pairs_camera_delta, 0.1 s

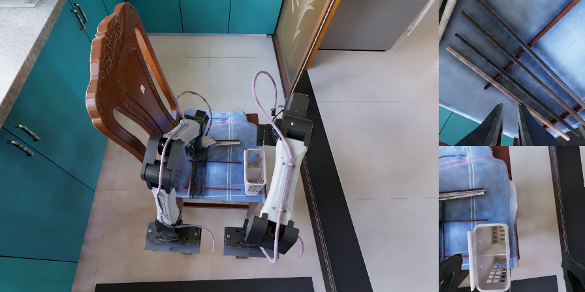R 190 -27 776, 4 4 100, 100 7 -4, 90. L -104 51 1013, -6 53 85, 65 66 -37, 13. Camera 970, 0 -50 -87

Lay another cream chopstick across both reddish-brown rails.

R: position x=+0 y=+0 z=+0 | L: position x=-13 y=-25 z=+18 rotation rx=-1.6 ry=+7.7 rz=+13.4 grip=-1
